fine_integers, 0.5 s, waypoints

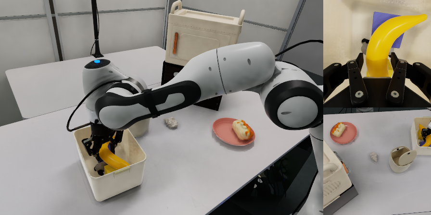R 533 457 83, -1 0 -100, 12 -99 0, 56. Camera -14 634 674, 67 -49 -56, -54 -84 9
53346,45672,8274,31356,1853,-113,5596

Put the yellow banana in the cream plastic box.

53330,45718,12935,31368,1908,-84,6590
